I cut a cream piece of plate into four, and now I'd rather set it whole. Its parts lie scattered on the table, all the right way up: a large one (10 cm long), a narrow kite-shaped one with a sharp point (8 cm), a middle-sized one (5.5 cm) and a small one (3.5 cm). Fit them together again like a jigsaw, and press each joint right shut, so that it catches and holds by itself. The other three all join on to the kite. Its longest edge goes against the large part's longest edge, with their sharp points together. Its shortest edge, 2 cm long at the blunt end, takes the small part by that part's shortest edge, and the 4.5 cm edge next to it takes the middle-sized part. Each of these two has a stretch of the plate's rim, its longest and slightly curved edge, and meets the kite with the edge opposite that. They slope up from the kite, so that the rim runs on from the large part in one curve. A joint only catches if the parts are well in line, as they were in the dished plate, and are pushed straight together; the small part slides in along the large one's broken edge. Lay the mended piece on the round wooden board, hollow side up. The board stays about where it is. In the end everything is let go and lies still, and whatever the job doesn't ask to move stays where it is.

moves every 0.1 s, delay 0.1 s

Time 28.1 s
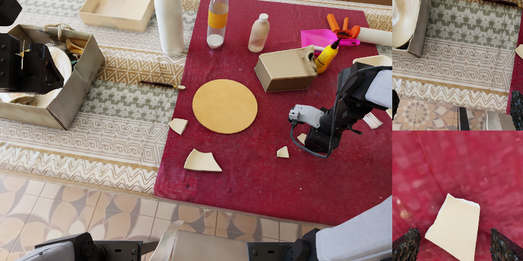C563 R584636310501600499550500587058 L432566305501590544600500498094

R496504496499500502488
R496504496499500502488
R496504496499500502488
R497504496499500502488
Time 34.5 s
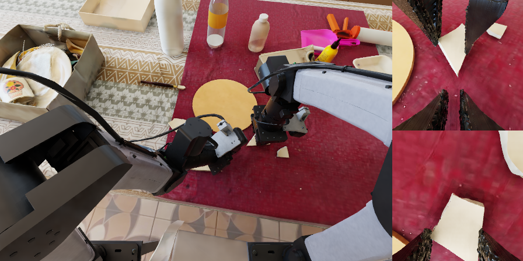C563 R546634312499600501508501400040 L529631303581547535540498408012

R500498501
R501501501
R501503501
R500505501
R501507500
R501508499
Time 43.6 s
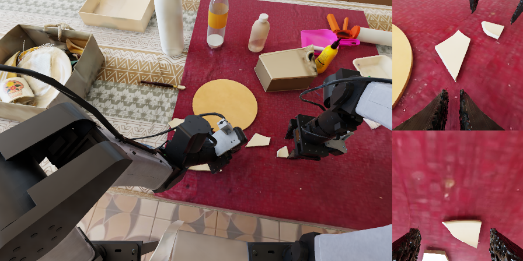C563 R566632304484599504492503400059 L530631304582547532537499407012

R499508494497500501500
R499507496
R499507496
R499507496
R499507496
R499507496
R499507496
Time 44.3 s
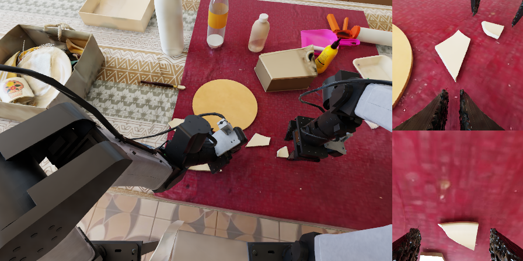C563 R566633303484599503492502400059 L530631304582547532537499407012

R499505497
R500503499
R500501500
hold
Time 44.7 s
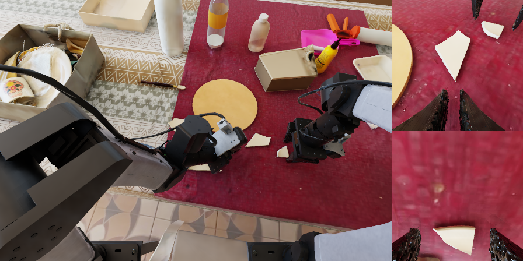C563 R565634302483599502492501400059 L530631304582547532537499407012

R499504499
R498507499
R498508497498500500500
R499508496497500499500
R499506497
R500506497
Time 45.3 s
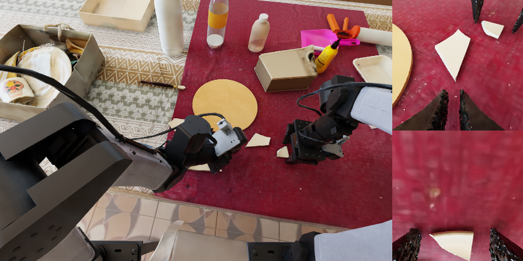C563 R565636302483599501492500400059 L530631304582547532537499407012

R500505497
R500504498
R499504498
R499504498
R500504498
R500504498
R500504498
R500504498
R500504498
R500504498
R500504498
R500504498
R500504498
R500504498
R500504498
R500504498499500499494
R500504498499500499494
R500504498498500499488
R499504497498500499488
R499504497498500499488
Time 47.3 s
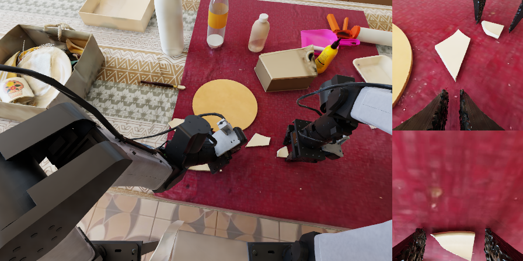C563 R565636302483599502492500400048 L530631304582547532537499407012

R500504497498500499488
R500504497498500499488
R500504497498500499488
R500504497498500499488
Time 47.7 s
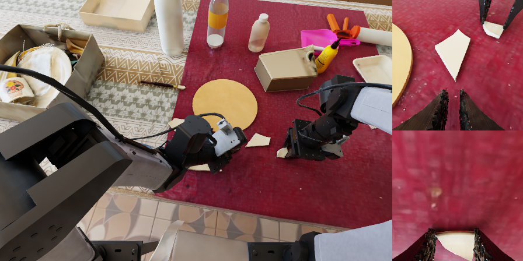C563 R565636302483598502492500400034 L530631304582547532537499407012

R500504497498500499488
R499504497498500499494
R499504497498500499494
R500504497498500499494
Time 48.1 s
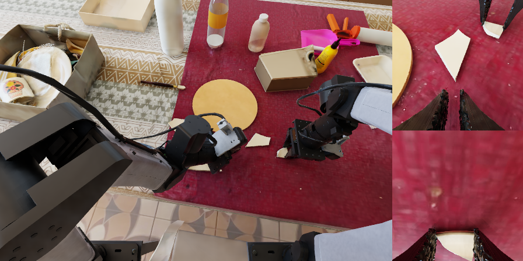C563 R565636302483598502492500400033 L530631304582547532537499407012

R500504497498500499504
R500504497
R500504497
R499504497
R499504497
R500504497
R500504497
R500504497
R500504497
R500504497
R500504497
R500504497
R501493497 L505501502
R501482497 L510503504
R500469503499497491500 L513504505
R499456510500494484500 L515505507
R499459518502490475500 L513505507
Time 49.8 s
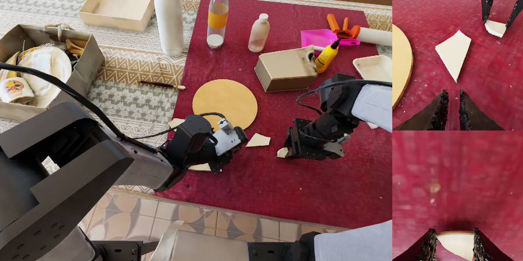C563 R565634303484599500494499400033 L530631304582547532537499407012

R502467519504490469500 L510504505
R507479515504492468500 L508502504
R512483515505493468500 L507502504
R515491517506496473500 L507502504
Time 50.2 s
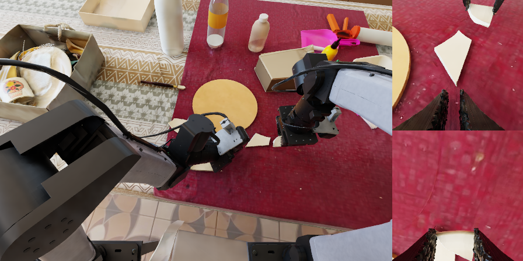C563 R561628308507600503509502400033 L531632305582547532537498407012

R514498519507497477500 L507501504
R513505517507500483500 L507502504
R511510512506501488500 L507501504
R510507507504502491500 L507502504
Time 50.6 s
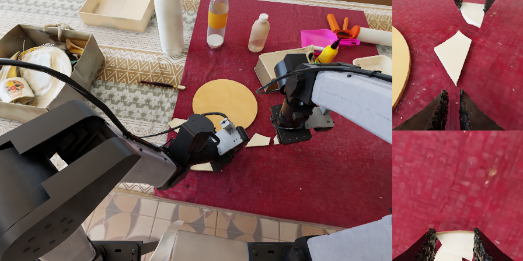C563 R562629311522597507515503401033 L531632305582547532537498407012

R508501506503502493500 L507502504
R507497507503502494500 L507502504
R507496506503501494500 L507501504
R506496505503501494500 L507501504
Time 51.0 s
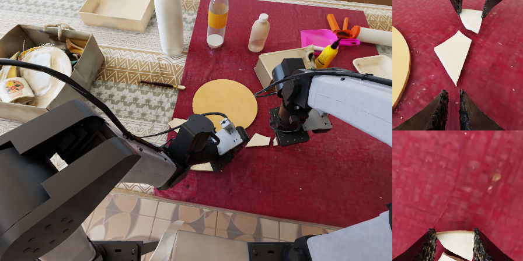C563 R563631312524597507515504401033 L532632305582547532537498407012

R506496505503501494500 L506501504
R506496504502501494500 L505501505
R506496503502501494500 L505501505
R506496503502501494500 L505500504
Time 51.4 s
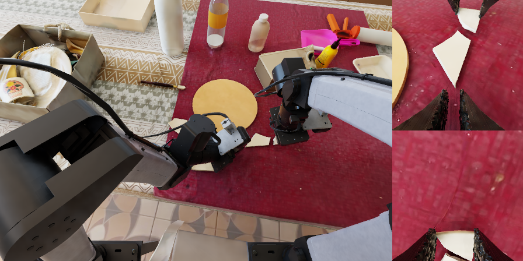C563 R563631312524597508515504401033 L532632305583547531536498407012

R506496503502501494500 L505500504
R506496503502501494500 L505500504
R506496503502501494500 L504500504
R506496503502501494500 L504500504
R505496502502501496500 L504500504
R504497502501501497500 L504500504
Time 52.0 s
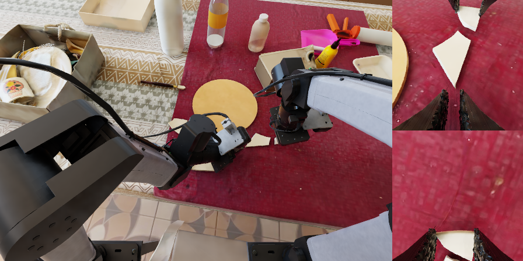C563 R564631312527596509515505401033 L532632305583547531536498407012

R502498501 L504500504
R501498501 L504500504
R501498501 L503500503
L502499502
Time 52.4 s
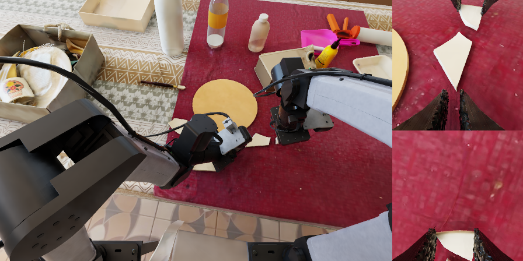C563 R564631313529595509514505401033 L533633305582547532537498407012

hold
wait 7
R498501501500501499500 L505501502
R497504501500501497500 L510503503
R496506501500501496500 L514505504
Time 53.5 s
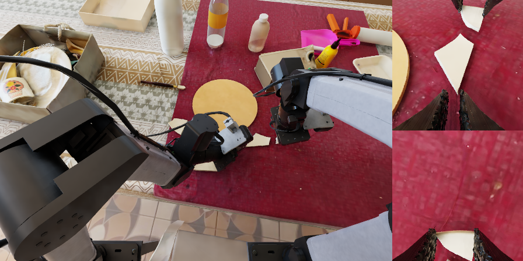C563 R564631313530595509514505401033 L535633306582547533537499407012

R497506501499502496500 L514507504500499500500
R499504502500502497500 L510507504
R501502502 L506507504
R501500503 L503504503
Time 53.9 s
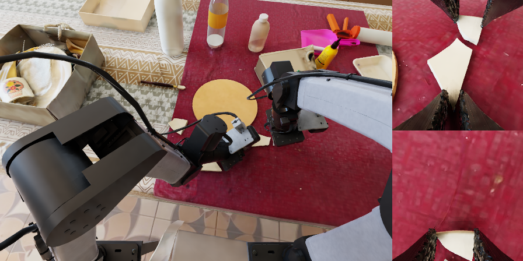C563 R563633312533594507513503401033 L539635307582546532537499407012

R501499503 L500504501
R500500503 L499504499
R500500503 L498504499
R500500503 L498504499
R500500503 L498504499
R500500503 L498504499
R500500503 L498504499
R500500503 L498504499
R500499503 L498504499
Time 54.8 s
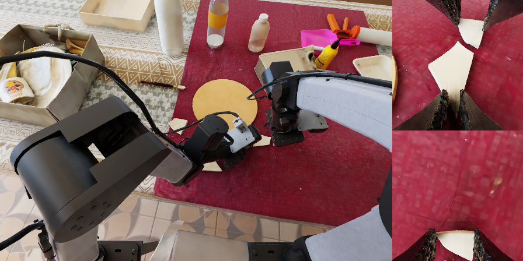C563 R563633312534594507513503401033 L540635308583546533538499407012

R500499502 L498503499
R500499502 L498504499
L498503499
L498503499
L498503499
R499499502 L498503499
R498499502 L498504499
R498499501 L498504499
L498503499
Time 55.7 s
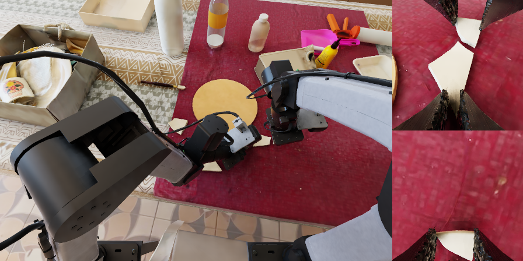C563 R563633313534594508513504401033 L540635308583545533538499407012

L498503499
L498504499
L498503499
L498503499
L498503499
L498503499
L498503499
L498503499
L498503499
L498503499
L498503499
L498503499
L498503499
L499503499
L499503499
L499503499
L498503499
L498503499
R499500499 L498503499
R498500499 L499503499
R498500499 L499503499
R498500498 L499503499
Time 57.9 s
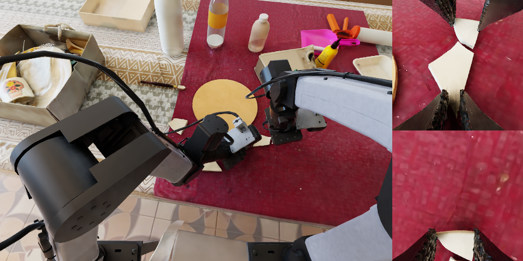C563 R562632314534594509513505401033 L540635308583545533538499407012

R498500497 L499503499
R497501497 L498503499
R496501497 L498503499
R495501497 L499503499
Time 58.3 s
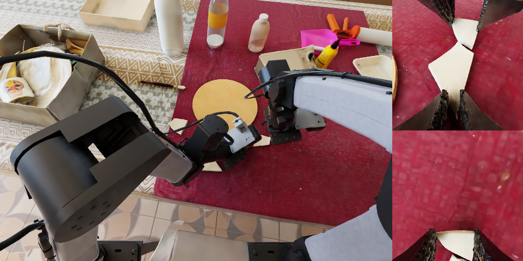C563 R562632314535593509513505401033 L540635308583545533538499407012

R495501496 L499503499
R494502496 L498503499
R491503496498500504500 L498503499
R488504495498499506500 L499503499
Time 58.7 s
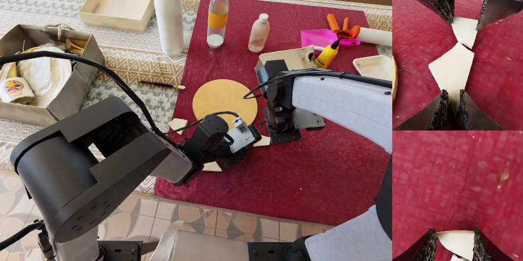C563 R562632314536593510513505401033 L540635308583545533538499407012

R485505495497499507500 L499503499
R483505495497498509500 L498503499
R480506495497498510500 L498503499
R477507495497497511500 L499503499
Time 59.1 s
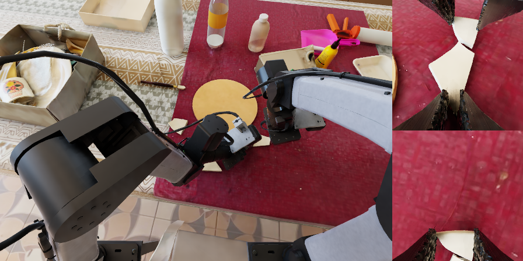C563 R562632314536593509512505401033 L540635308583545533538499407012

R475507494497497512500 L499503499
R472508494497497513500 L499503499
R472508494497497513500 L499503499
R473508494497497513500 L499503499
R473508494497497514500 L498503499
R473508494497497514500 L498503499
R473508494497497514500 L499503499
R473508494497497514500 L499503499
R473508494497497514500 L499503499
R473508494497497514500 L499503499
R478507495497498511500 L499503498
R483506495497499509500 L499503498
R487505496498499507500 L499503498
R491504496498500505500 L499503498
R491504496498500506500 L499503498
R491504496498500506500 L499503498
R491504496498500506500 L499503498
R491504496498500506500 L499503498
R491504496498500506500 L499503498
R491504496498500506500 L499503498
R491504497498500506500 L499503498
R491504497498500506500 L499503498
R491504497498500506500 L499503498
R491504497498500506500 L499503498
R491504497498500506500 L499503498
R491504497499500506500 L499503498
R492504498499500505500 L499503498
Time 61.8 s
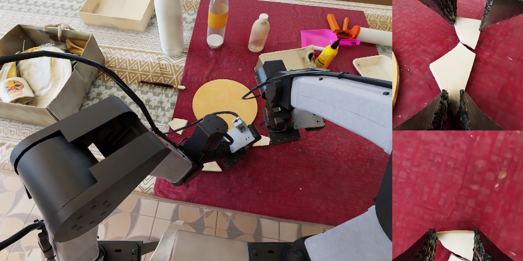C563 R561632313536593509513504401033 L539635308583545533538499407012

R492504498499500505500 L499502498
R492504498499500505500 L499503498
R492504498499500505500 L499503498
R492504498499499505500 L499503498
R492504498499499505500 L499503498
R495503498499500504500 L499503498
R499502497499500503500 L499503498
R501502497 L499503498
R503502497 L499502498
R503501497 L499502498
R503501498 L499503498
R503501498 L499503498
R503500498 L499503498
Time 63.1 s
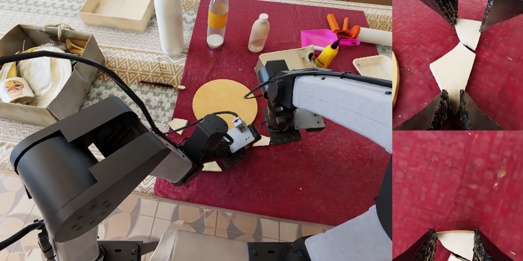C563 R561632313534594508512504401033 L539635308583545533538499407012

R503500498 L499503498
R504500499 L499503498
R507498499501499497500 L499503498
R508498499501499496500 L499503498
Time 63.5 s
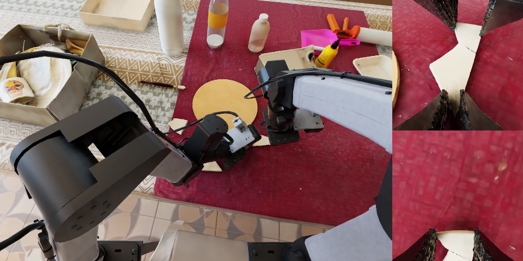C563 R560632313531595507512504401033 L539635308583545534538499408012

R508498499501499496500 L500503498
R508498499501499496500 L499502498
R508498499501499496500 L499502498
R508498499501499496500 L499503498
R508498499501499496500 L499503498
R508498499501500496500 L499502498
R507498499501500497500 L499503498
R507498500500500497500 L499503498
R506498500 L499502498
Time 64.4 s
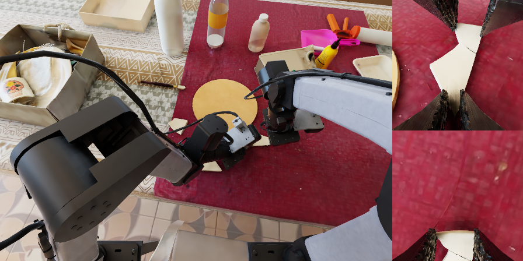C563 R560633313531595508513504401033 L539635308583545534538499408013

R506498500500500497500 L499502498
R506498500 L499502498
R506498500 L500502498
R506498500 L499503498
R506498500 L499503498
R506498500 L499503498
R506498500 L499502498
R506498500 L499503498
R505499500 L499503498
R504499500 L499502498
R504499500 L499502498
R504498500 L499502498
R504499500 L499503498
R504499500 L499502498
R504499500 L499502499
R504499500 L499502498
R504499500 L499503498
R504499500 L499502499
R504499500 L499502499
R503499500 L499502499
R501499500 L499503499
R500499499 L499502499
L499502499
R500499499 L499503499
L499503499
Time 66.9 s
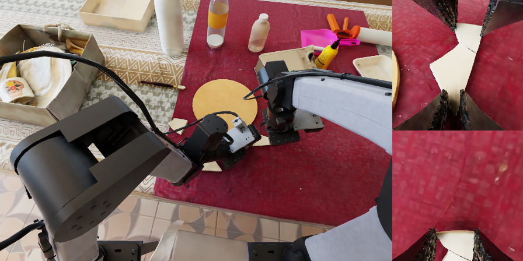C563 R560633313532594508514504401033 L539635308583545534538499408013

R497500499500501500500 L499502499
R494501499500501502500 L499502499
R491501499500501504500 L499502499
R488502499500500505500 L499502499
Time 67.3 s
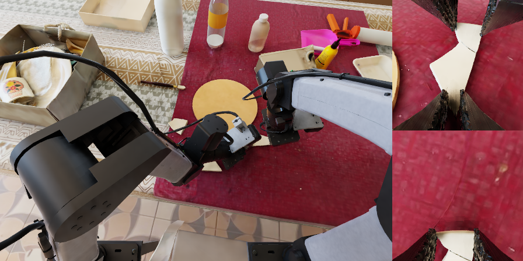C563 R560632313533594508515504401033 L539635308583545534538499408013

R485503498500500507500 L499503499
R482503498499500508500 L499503499
R479504498499500510500 L499502499
R476504498499499511500 L499502499
R477504498499499511500 L499502499
R477504498499499510500 L499503499
R478504498499499510500 L499502499
R478504498499499510500 L499502499
R478504498499499510500 L499502499
R478504498499499510500 L499502499
R478504498499499511500 L499502499
R478504498499499511500 L499502499
R482503498499500508500 L500502499
R487503499500501506500 L499502499
R491502499500501504500 L499502499
R494501499500501503500
R494501499500501503500
R494501499500501503500
R494501499500501503500 L500502499
R494501499500501503500
R494501499500501503500
R494501499500501503500
R494501499500501503500
R494501499500501503500
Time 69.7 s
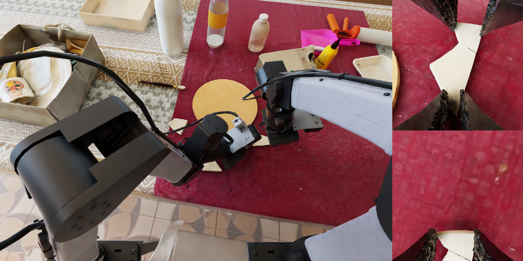C563 R560632313533594508514504401033 L539635308583545534538499408013

R495501499
R494501499
R494501499
R495501499
R494501499
R503497500 L495498497
R511492500 L490495495
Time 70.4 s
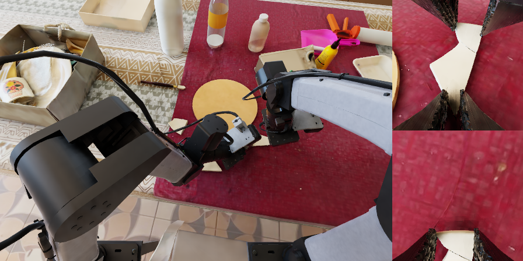C563 R560632312533594508513504401033 L539635308583545534538499408013

R511481502499491503500 L486492494
R510471505499483502500 L484490494
R505474509499470503500 L487490497
R502481513499461503500 L491489500
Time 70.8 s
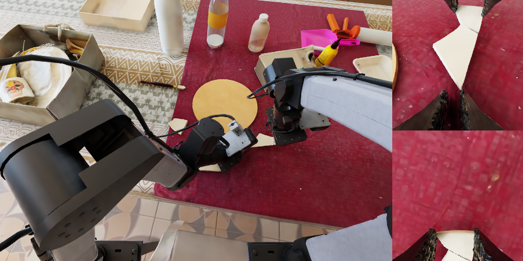C563 R562628312530595510524502403033 L536635305582547533538499407013

R501489515499454503500 L495489503501500499518
R499494517499451503500 L496489504501500499518
R498497519500449503500 L496489505502499499509
R497496523502448503500 L496489507
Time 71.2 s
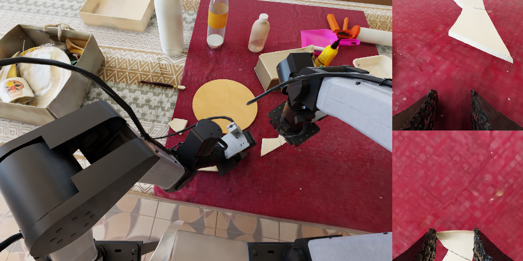C563 R563626311523596513558498418033 L536635303583547531536498407029

R497495524504448503500 L496488507
R496494525504447503500 L496488507
R496493525505449503500 L496488507
R496493526505451503500 L496488507
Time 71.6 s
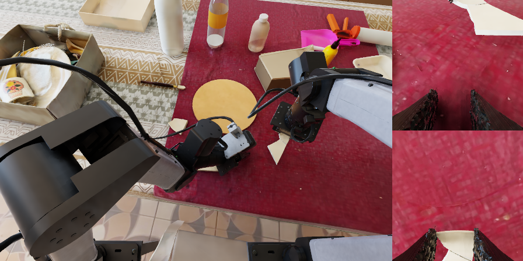C563 R563626313513598516589496454033 L536635303583547531536498407029

R496492527506455503500 L496478508
R497491528507458503500 L496468508
R497492529507462503500 L486457515502499499500
R498495527506465502500 L478448524504499497500
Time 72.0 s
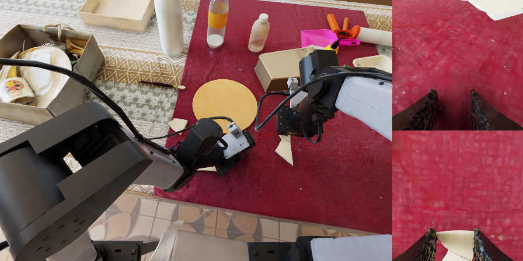C563 R562626314503598518600498493033 L534635302581551529536496407029

R498505524505473502500 L465447539507500494500
R498512522505479502500 L460448545509504491500
R499515521506487503500 L457453546510507491500
R500517521507492503500 L460453545511509490500
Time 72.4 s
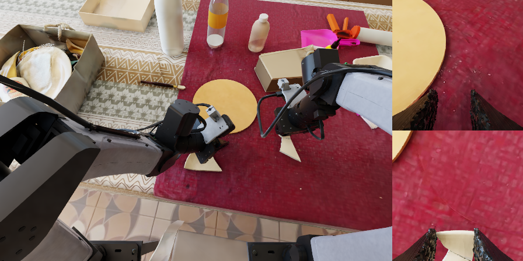C563 R561628316498599517598499520033 L515633313575558531543491410029

R501513519507495503500 L467447544514511489500
R501510518506497503500 L469447543515512489500
R501505518506498503500 L471451540515512490500
R501504518506498503500 L472458536514511492500
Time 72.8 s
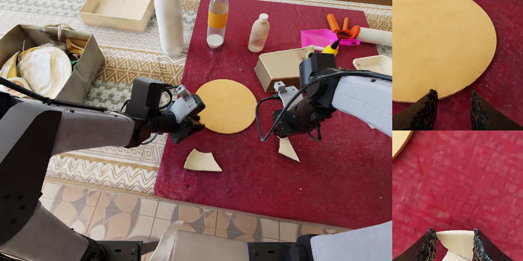C563 R561630316497598517597499522033 L502628323578555530542490410029

R501504517505498503500 L475466531512510493500
R501504516505499503500 L477470528511510494500
R501504516505499503500 L481474526511509494500
R501504516505499503500 L483477525512508494500
